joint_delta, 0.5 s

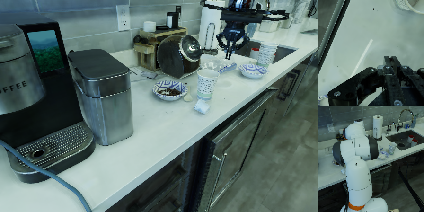R joints 3 18 -9 -101 5 119 38, 638 -58 158, -1 2 -100, 74 67 0, 8. Camera 91 566 404, 74 -40 -55, -46 -89 2

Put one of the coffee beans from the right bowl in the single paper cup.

R542429542418461523424492
